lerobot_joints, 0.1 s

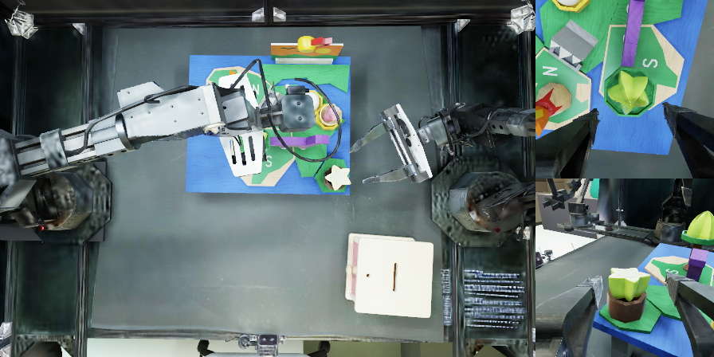R joints -61 8 65 -85 -95 13, 70 -177 163, -44 90 9, 90 43 7, 56. L joints 14 13 -15 -1 81 5, 118 28 223, 3 -19 -98, -99 -16 0, 56. Camera 6 -14 861, 5 2 -100, 0 -100 -2
{"right_j1.pos": -61.2, "right_j2.pos": 7.9, "right_j3.pos": 64.7, "right_j4.pos": -85.0, "right_j5.pos": -94.6, "right_j6.pos": 13.3, "right_grip.pos": 95, "left_j1.pos": 14.5, "left_j2.pos": 12.8, "left_j3.pos": -15.4, "left_j4.pos": -0.6, "left_j5.pos": 81.2, "left_j6.pos": 4.9, "left_grip.pos": 95}

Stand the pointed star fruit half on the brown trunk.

{"right_j1.pos": -61.2, "right_j2.pos": 7.9, "right_j3.pos": 64.7, "right_j4.pos": -85.0, "right_j5.pos": -94.6, "right_j6.pos": 13.3, "right_grip.pos": 96, "left_j1.pos": 14.6, "left_j2.pos": 11.9, "left_j3.pos": -15.8, "left_j4.pos": -0.6, "left_j5.pos": 81.5, "left_j6.pos": 4.9, "left_grip.pos": 95}
